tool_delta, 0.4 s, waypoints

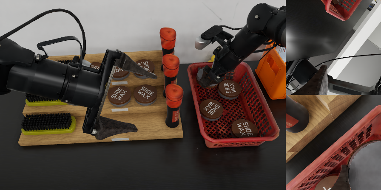R 168 488 490, -36 92 18, 64 9 76, 65. L -21 324 269, 87 48 8, 36 -75 55, 94. Camera 569, -3 75 66, 100 4 0

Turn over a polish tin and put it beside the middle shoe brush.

R510464435514519518493 L488533527485488474501
